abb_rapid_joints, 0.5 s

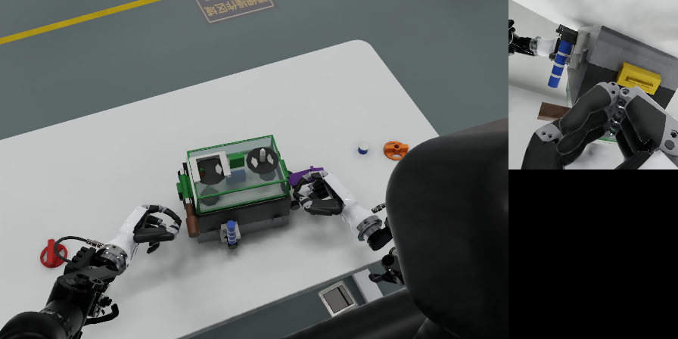R joints 6 -12 48 72 -73 -25 13, 443 -114 85, 53 81 26, 84 -54 -3, 0, tips -66 121 182, -75 150 201, -73 119 151, -92 124 140, -112 129 130. L joints -61 23 28 -52 2 -4 -26, 471 119 88, 4 -100 -4, 94 5 -34, 0, tips 49 124 183, 52 161 193, 53 126 143, 74 131 135, 94 134 126. Camera -26 173 968, 51 -22 -83, -39 -92 0
T_ROB_R: MoveAbsJ [5.9,-12.1,48.1,72.1,-73.5,-25.3,12.6], vmax, fine, tool0;
T_ROB_R: g_MoveTo 0.0;
T_ROB_R: Set_thumb [-66.1,121.4,182.5];
T_ROB_R: Set_index [-75.0,150.4,200.7];
T_ROB_R: Set_middle [-72.7,119.1,151.2];
T_ROB_R: Set_ring [-92.2,123.7,140.1];
T_ROB_R: Set_little [-111.8,128.6,130.1];
T_ROB_L: MoveAbsJ [-60.6,22.6,28.2,-51.9,1.5,-4.2,-26.1], vmax, fine, tool0;
T_ROB_L: g_MoveTo 0.0;
T_ROB_L: Set_thumb [49.2,123.9,183.3];
T_ROB_L: Set_index [51.7,161.4,192.5];
T_ROB_L: Set_middle [53.1,126.2,143.4];
T_ROB_L: Set_ring [74.0,130.9,134.9];
T_ROB_L: Set_little [94.4,134.4,126.3];

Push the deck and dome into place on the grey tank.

T_ROB_R: Set_thumb [-66.2,120.9,182.7];
T_ROB_R: Set_index [-75.1,150.8,200.9];
T_ROB_L: MoveAbsJ [-59.2,19.8,27.8,-49.3,1.3,-3.7,-26.0], vmax, fine, tool0;
